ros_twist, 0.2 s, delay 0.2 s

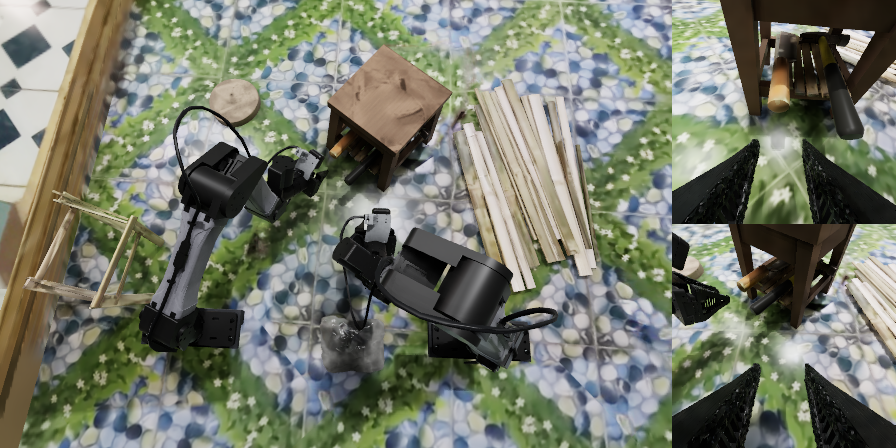R 261 -91 218, 76 -3 -65, -3 -100 1, 49. L 450 65 139, 64 -54 -54, -62 -79 6, 47. Camera 81 -17 1005, 22 3 -97, 4 -100 -2

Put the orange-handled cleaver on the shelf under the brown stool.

right_twist: {linear: {x: 0.000, y: 0.001, z: 0.002}, angular: {x: 0.00, y: 0.00, z: 0.00}}
right_gripper: {position: 0.050}
left_twist: {linear: {x: -0.039, y: 0.030, z: -0.007}, angular: {x: 0.01, y: 0.03, z: 0.00}}
left_gripper: {position: 0.047}
